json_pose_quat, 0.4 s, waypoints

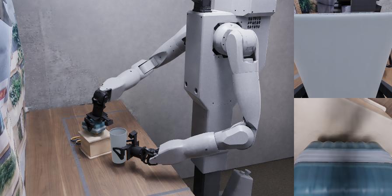R 631 -197 149, 18 -25 -95, 81 59 0, 79. L 534 -4 111, 61 -79 0, -79 -61 -1, 81. Base. Head 0 55. Camera 888 1487 936, -30 -89 -34, -95 32 0
{"right": {"position": [0.631, -0.197, 0.149], "rotation": [0.138, 0.447, 0.881, -0.070], "gripper": 0.079}, "left": {"position": [0.534, -0.004, 0.111], "rotation": [0.309, 0.635, -0.314, 0.635], "gripper": 0.081}, "base": [0.000, 0.000, 0.000], "head": [0.000, 0.956]}

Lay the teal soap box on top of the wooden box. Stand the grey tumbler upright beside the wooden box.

{"right": {"position": [0.634, -0.200, 0.146], "rotation": [0.142, 0.448, 0.880, -0.070], "gripper": 0.038}, "left": {"position": [0.538, 0.001, 0.106], "rotation": [0.305, 0.633, -0.313, 0.639], "gripper": 0.040}}
